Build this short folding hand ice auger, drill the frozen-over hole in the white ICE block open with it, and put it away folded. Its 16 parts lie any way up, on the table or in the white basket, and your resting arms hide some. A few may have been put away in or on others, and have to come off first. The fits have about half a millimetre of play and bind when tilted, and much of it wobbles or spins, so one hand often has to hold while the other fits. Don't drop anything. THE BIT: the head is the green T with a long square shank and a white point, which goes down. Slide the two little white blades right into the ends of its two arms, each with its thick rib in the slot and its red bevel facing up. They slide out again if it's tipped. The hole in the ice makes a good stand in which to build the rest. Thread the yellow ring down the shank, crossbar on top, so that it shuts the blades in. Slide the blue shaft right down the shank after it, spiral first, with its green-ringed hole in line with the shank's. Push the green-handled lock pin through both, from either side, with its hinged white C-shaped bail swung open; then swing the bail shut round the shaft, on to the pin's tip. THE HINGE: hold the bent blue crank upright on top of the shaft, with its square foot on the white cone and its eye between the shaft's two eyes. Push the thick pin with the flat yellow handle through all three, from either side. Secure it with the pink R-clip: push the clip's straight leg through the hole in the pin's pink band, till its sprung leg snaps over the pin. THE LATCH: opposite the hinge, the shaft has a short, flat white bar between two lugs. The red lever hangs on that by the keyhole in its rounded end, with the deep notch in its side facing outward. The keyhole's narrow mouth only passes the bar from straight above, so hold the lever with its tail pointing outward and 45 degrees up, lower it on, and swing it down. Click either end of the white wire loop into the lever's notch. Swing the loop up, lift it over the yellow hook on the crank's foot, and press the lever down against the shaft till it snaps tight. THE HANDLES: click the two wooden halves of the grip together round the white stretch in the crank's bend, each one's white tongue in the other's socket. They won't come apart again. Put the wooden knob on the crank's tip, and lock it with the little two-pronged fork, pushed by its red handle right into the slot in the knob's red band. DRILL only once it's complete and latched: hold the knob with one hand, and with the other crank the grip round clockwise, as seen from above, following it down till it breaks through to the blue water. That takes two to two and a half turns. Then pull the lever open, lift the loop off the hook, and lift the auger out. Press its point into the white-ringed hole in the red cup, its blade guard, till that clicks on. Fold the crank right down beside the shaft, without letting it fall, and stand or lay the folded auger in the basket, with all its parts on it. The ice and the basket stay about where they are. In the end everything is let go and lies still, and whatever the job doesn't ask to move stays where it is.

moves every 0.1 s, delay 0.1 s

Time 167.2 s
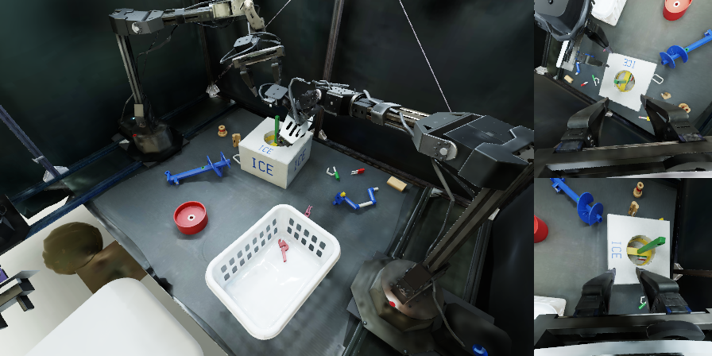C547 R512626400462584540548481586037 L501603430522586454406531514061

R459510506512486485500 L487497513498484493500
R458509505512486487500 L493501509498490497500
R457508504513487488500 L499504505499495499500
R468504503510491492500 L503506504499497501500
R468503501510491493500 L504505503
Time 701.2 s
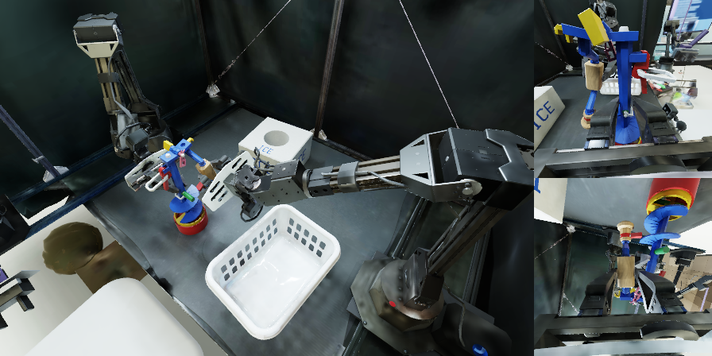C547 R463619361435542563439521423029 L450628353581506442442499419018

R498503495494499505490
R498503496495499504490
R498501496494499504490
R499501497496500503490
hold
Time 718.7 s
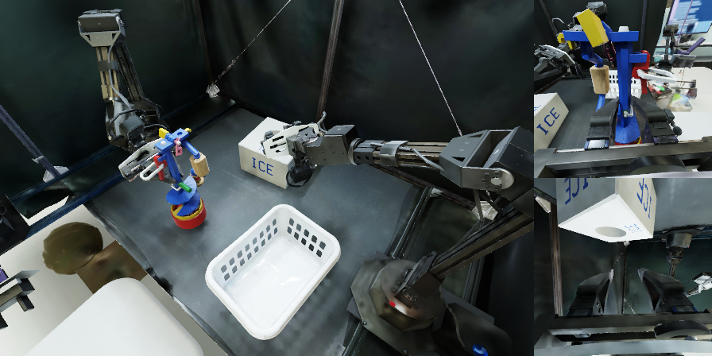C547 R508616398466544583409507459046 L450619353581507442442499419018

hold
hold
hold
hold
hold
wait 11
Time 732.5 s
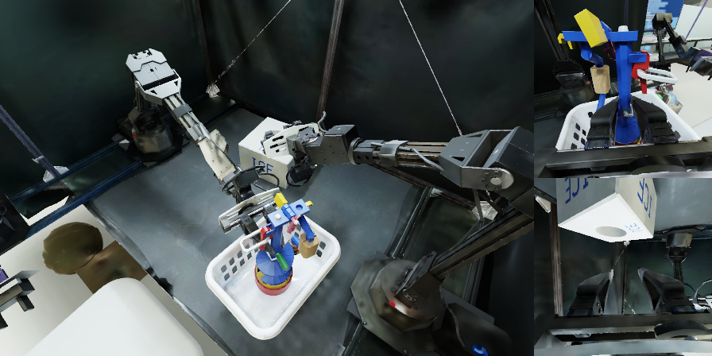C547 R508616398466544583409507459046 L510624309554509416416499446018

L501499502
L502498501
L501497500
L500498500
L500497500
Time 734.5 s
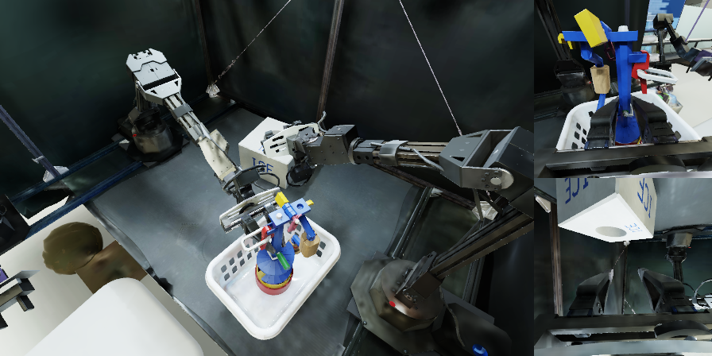C547 R508616398466544583409507459046 L510624310554509416416499446018

hold
hold
hold
hold
hold
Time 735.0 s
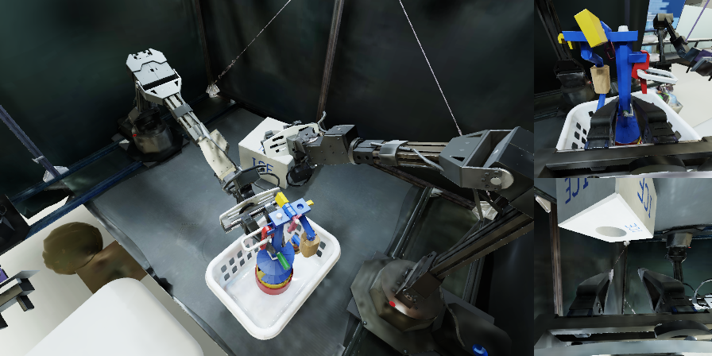C547 R508616398466544583409507459046 L510624310554510416416499446018

hold
hold
hold
hold
hold
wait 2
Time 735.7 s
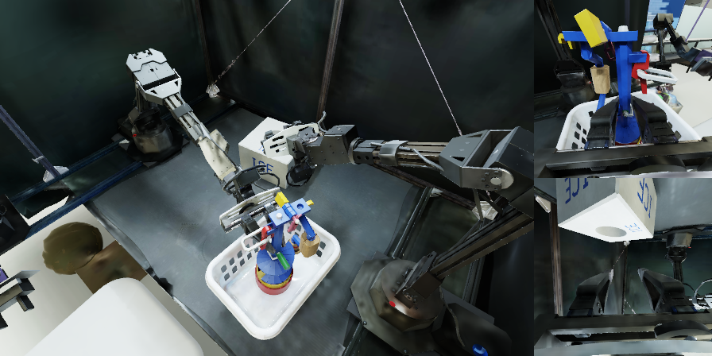C547 R508616398466543583409507459046 L510624310554509416416499446018

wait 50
L500504500
L500505500
L500506500
L500509500
L500512500
L500515500
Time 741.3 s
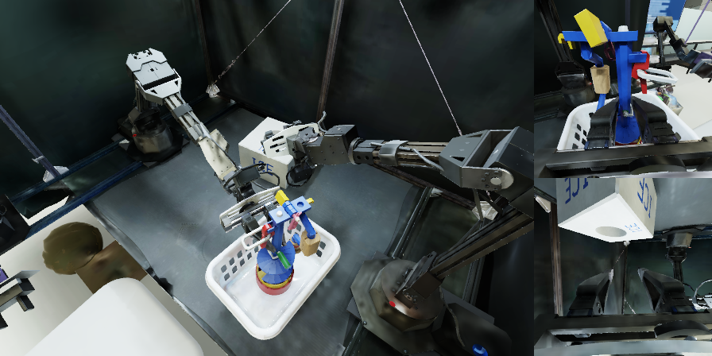C547 R508616398466543583409507459046 L510623310554508416416499446018

L500518500
L499521499
L500524500
L499527500503501502490
L500528500503501502490
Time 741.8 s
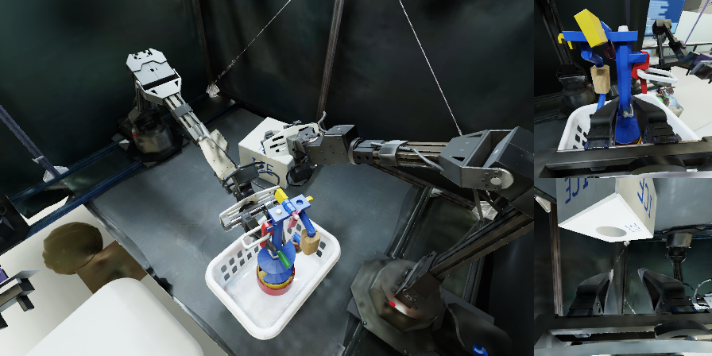C547 R508616398466543583409507459046 L510622310554506416416499446018

L499529499503500502490
L500527500503500502490
L500525500503500502490
L498522499502501502490
L498522499502501502490
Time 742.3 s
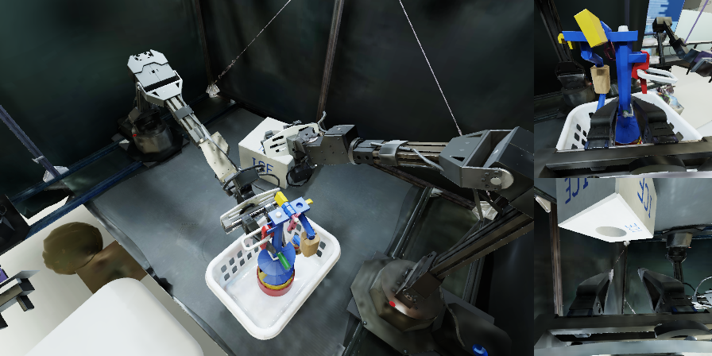C547 R508616398466543583409507459046 L510624310554506416416499446018

L499522499503500502490
L499523499503500503490
L499518500502500502490
L499512499
L499512500
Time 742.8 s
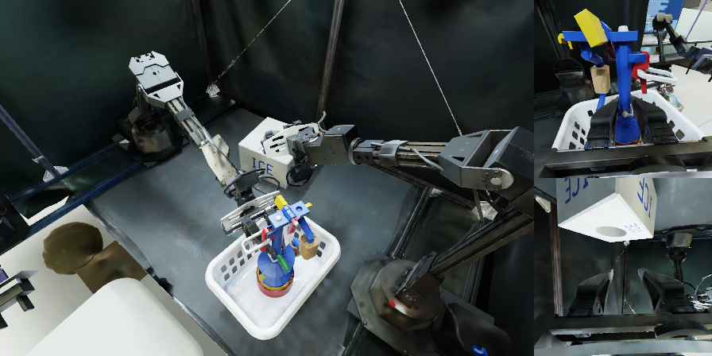C547 R508616398466543583409507459046 L510626310554507416416499446018

L500500500500500500490
L500500500
hold
hold
hold
hold
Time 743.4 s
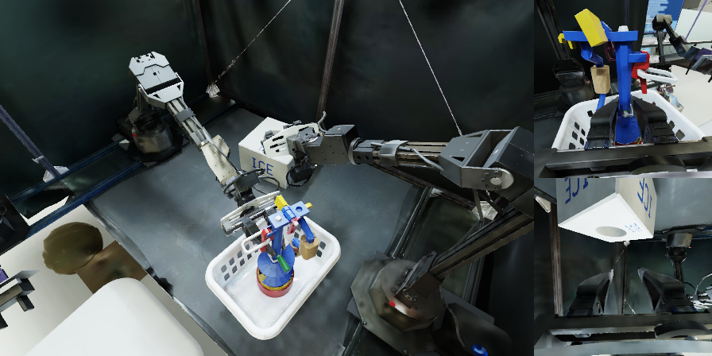C547 R508616398466543583409507459046 L510626309554506416416499446018

hold
hold
hold
hold
hold
hold
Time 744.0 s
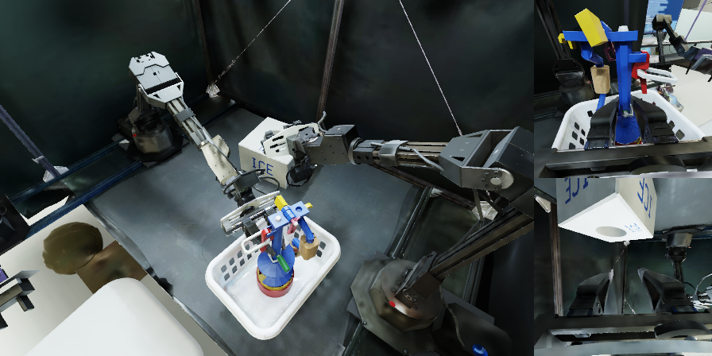C547 R508616398466543583409507459046 L510626309554506416416499446018

hold
hold
hold
hold
hold
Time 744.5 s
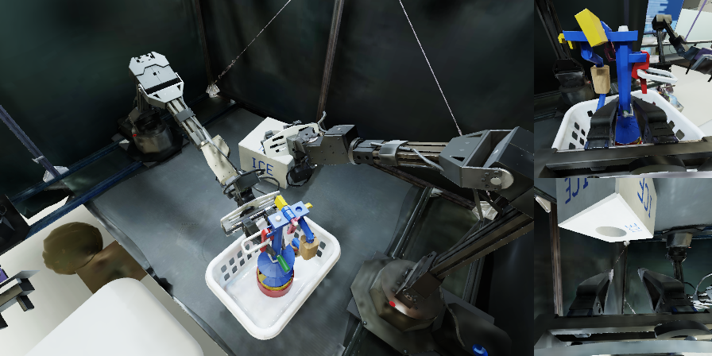C547 R508616398466543583409507459046 L510626309554506416416499446018

hold
hold
hold
hold
hold
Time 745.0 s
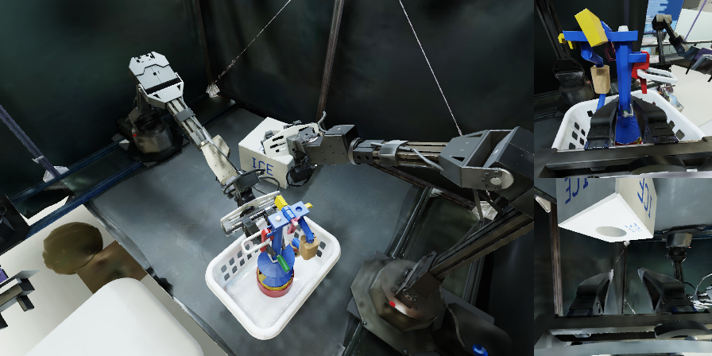C547 R508616398466543583409507459046 L510626309554506416416499446018

hold
hold
hold
hold
hold
hold
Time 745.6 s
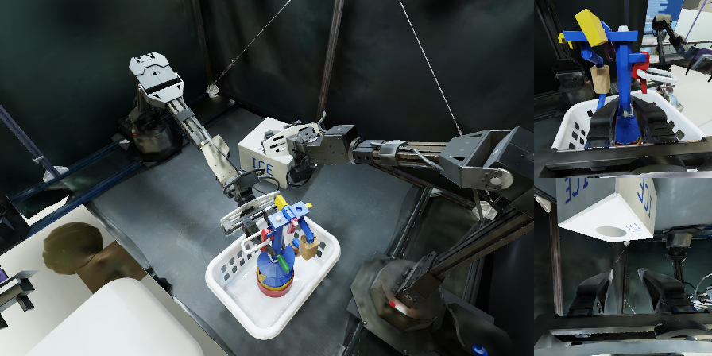C547 R508616398466543583409507459046 L510626309554506416416499446018

hold
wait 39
L500500500500500500517
L501500500500500500517
L500500500500500500514
L497497498
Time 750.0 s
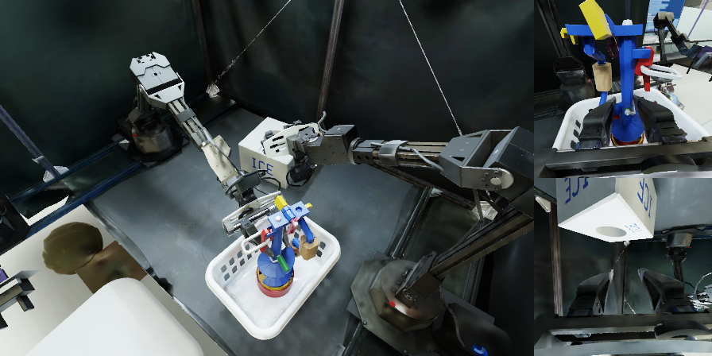C547 R508616398466543583409507459046 L511628310554507416416499446033

L496496496
L495496496
L496497497
L497496497
L497496497
L498497498
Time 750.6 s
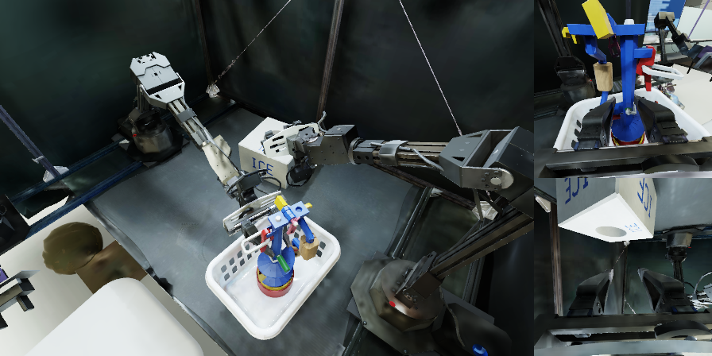C547 R508616398466543583409507459046 L511628310554507416416499446034

L498497499
L499497500
L500496500
L500498500
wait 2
L500498500
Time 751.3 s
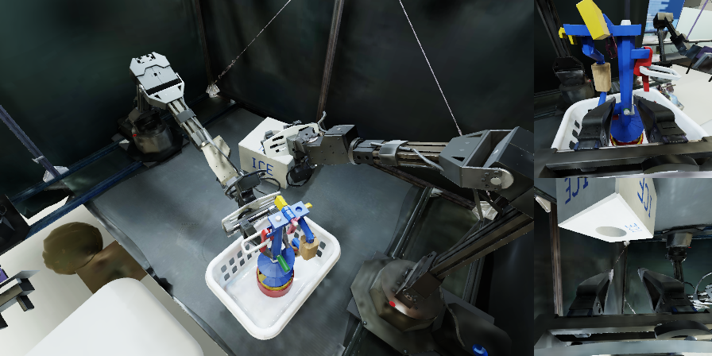C547 R508616398466543583409507459046 L511628310554507416416499446034

L500498500
L500497500
L500498500
hold
hold
L500497500
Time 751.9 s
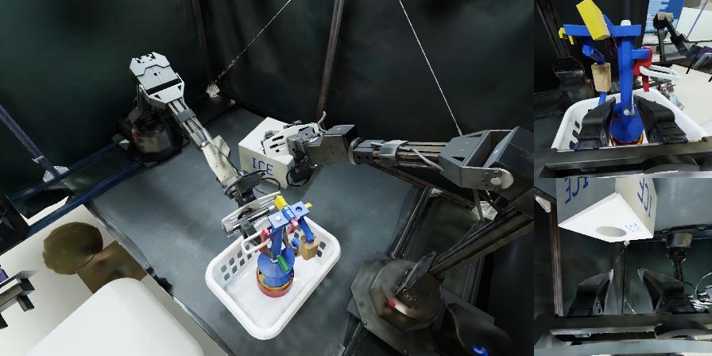C547 R508616398466543583409507459046 L511627310554507416416499446034

hold
hold
hold
hold
hold
hold
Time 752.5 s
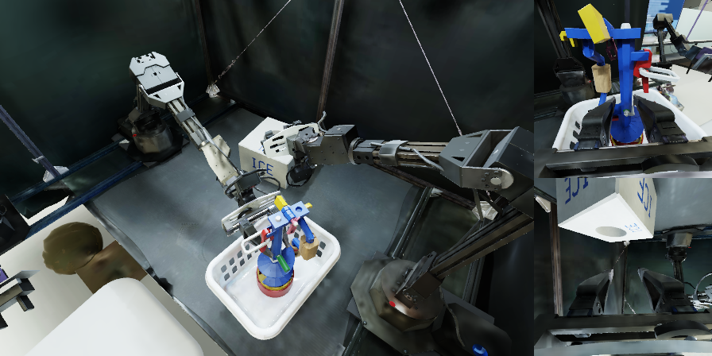C547 R508616398466543583409507459046 L511627310554507416416499446034

hold
hold
hold
hold
hold
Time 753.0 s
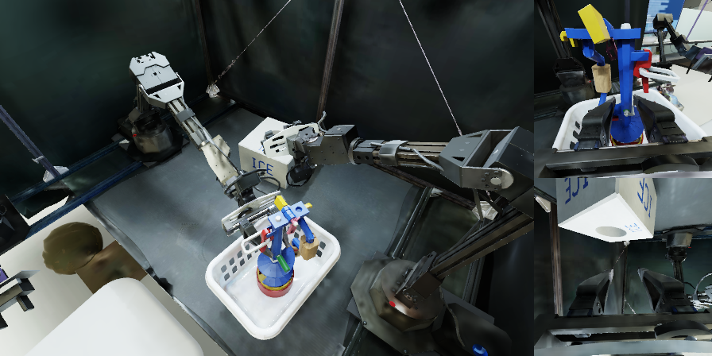C547 R508616398466543583409507459046 L511627310554507416416499446034

hold
L496500506
L493499512
L489497520
L486497525
L484495531
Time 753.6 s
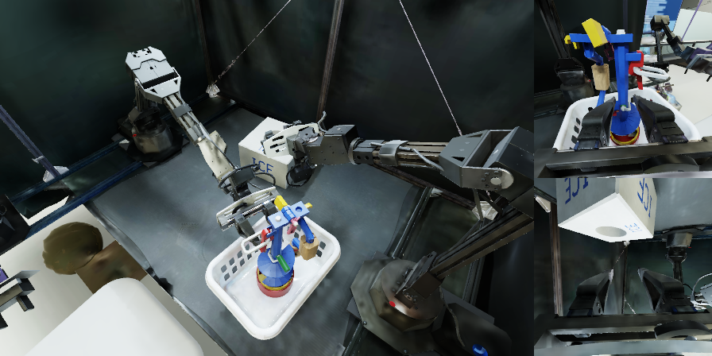C547 R508616398466543583409507459046 L507626313553507415415499447034

L484495536
L490497528
L492496524
L491498522
L492497522
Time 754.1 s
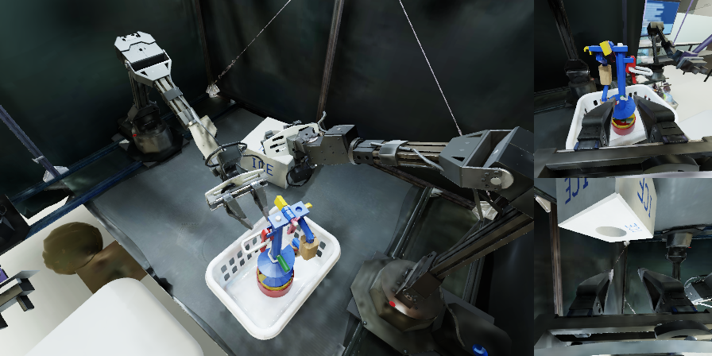C547 R508616398466543583409507459046 L500621324553506415415499447034

L493499520
L495500517
L497502514
L499503512
L499503511
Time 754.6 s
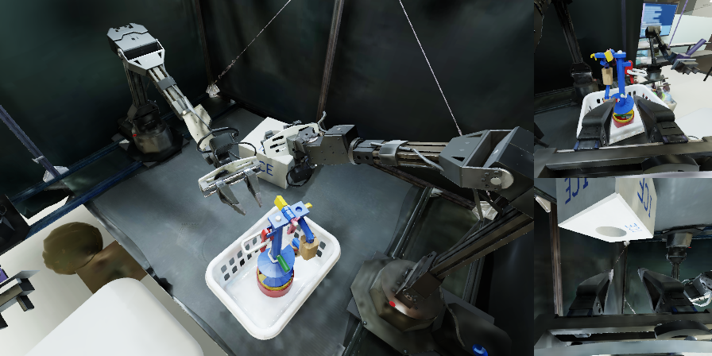C547 R508616398466543583409507459046 L496618330553505415415500447034

L499504510
L499504510
L500504510
L501506508
L503507506
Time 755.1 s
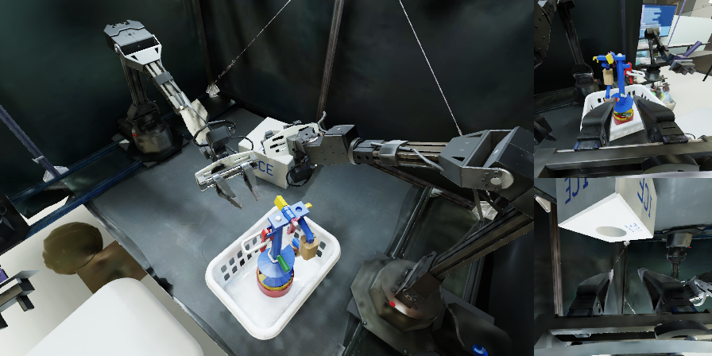C547 R508616398466543583409507459046 L494616333553505415415500447034

L503508505
L503509504
L503508504
L503508504
L503507503
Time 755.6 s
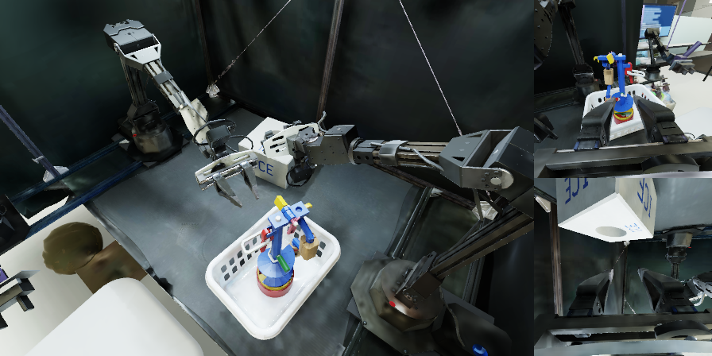C547 R508616398466543583409507459046 L494616333553505416415500447034

L502506502
L501506500
L500506500
L500506500
L500505499
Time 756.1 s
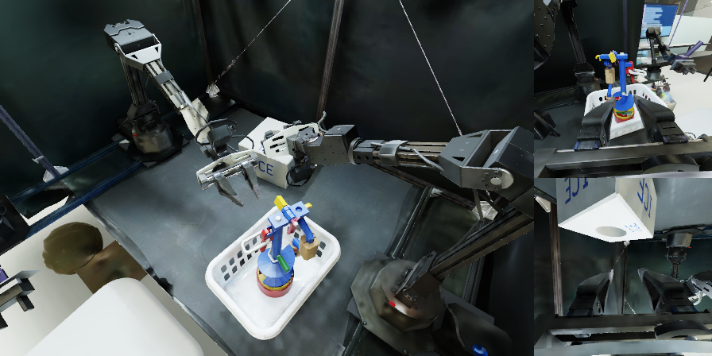C547 R508616398466543583409507459046 L495616334554506416416500446034

L500502499
L500502500
hold
hold
hold
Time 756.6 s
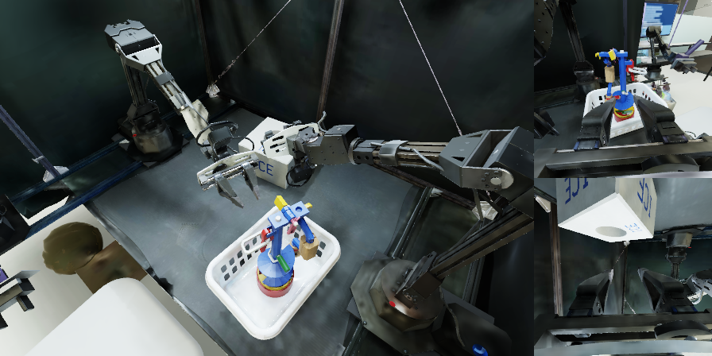C547 R508616398466543583409507459046 L495617334554506416416499446034

hold
hold
hold
hold
hold
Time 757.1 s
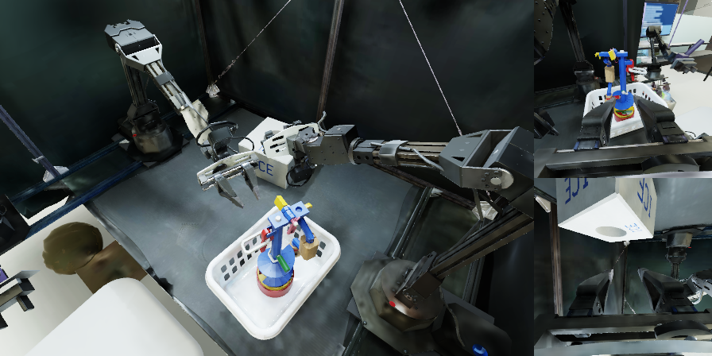C547 R508616398466543583409507459046 L495617334554506416416499446034

hold
hold
hold
hold
hold
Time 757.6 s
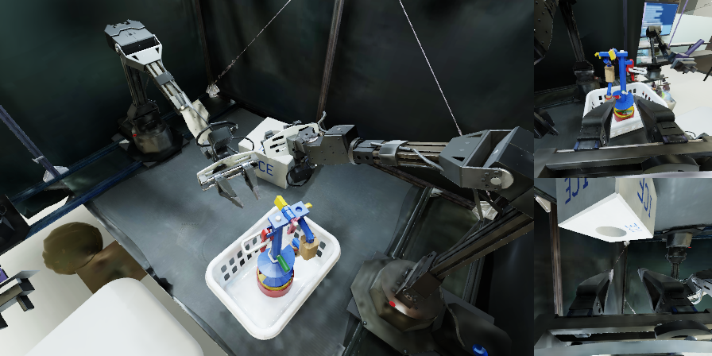C547 R508616398466543583409507459046 L495618334554507416416499446034

hold
hold
hold
hold
hold
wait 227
done
